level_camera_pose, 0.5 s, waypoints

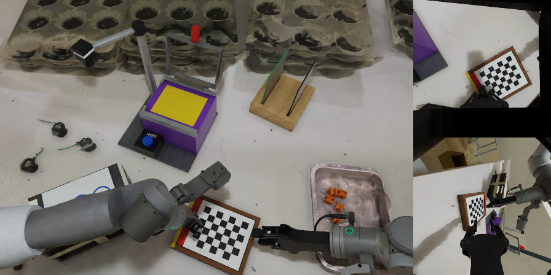R 114 653 140, -87 47 17, -44 -88 19, 35. L -29 704 198, 26 94 23, 66 0 -75, 0. Camera 752, 0 86 51, 100 0 0
R529663285413547517456412519035 L493676300526594523566500425000

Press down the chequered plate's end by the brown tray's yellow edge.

R529663285413547517456412519036 L493682300526594522566500425000
